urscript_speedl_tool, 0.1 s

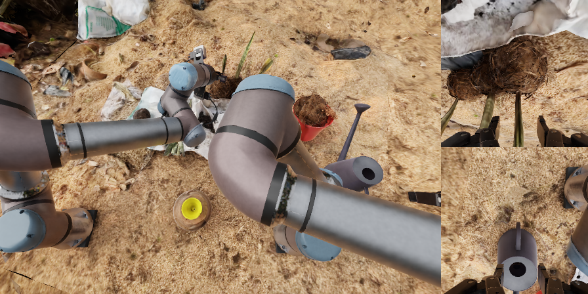R 512 468 52, 2 98 22, -100 0 5, 46. L -20 597 597, 33 64 69, -91 2 42, 48. Camera 788, -1 93 38, 100 1 0

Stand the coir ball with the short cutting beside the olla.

speedl(in_tool([0.000, 0.000, 0.000, 0.00, 0.00, 0.00]), a=5) # right
rq_move(123) # right
speedl(in_tool([0.010, 0.009, 0.177, 0.00, 0.00, 0.00]), a=5) # left
rq_move(116) # left
